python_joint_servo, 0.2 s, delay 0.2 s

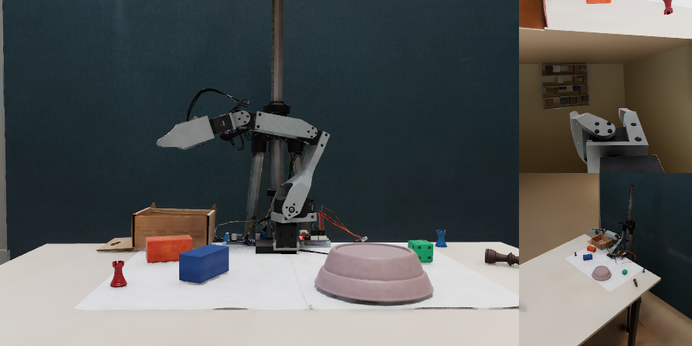R joints 69 -25 17 26 -182, 50 -158 152, 36 -88 -31, 93 36 5, 41. Camera 635 -29 141, -100 -1 -5, -1 100 0
arm.servo_j([1.201, -0.442, 0.290, 0.456, -3.170])
arm.gripper.move(0.041)

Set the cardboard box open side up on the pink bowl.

arm.servo_j([1.571, -0.256, 0.075, 0.969, -3.645])
arm.gripper.move(0.022)
